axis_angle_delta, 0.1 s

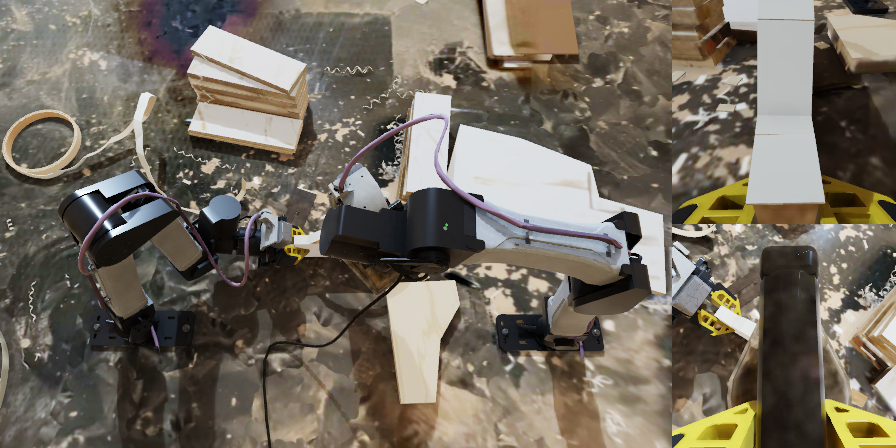R 113 -28 277, 53 25 -81, 56 -82 12, 26. L 161 85 43, 3 -96 -29, -100 -3 -1, 16. Camera -179 6 962, 39 1 -92, 1 -100 -1

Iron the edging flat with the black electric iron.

right position: 1.1 3.8 0.7; rotation: 1.00 0.02 -0.02 6.8; gripper: 0.0
left position: 0.0 0.0 0.0; rotation: 0.22 -0.30 0.93 0.1; gripper: 0.0
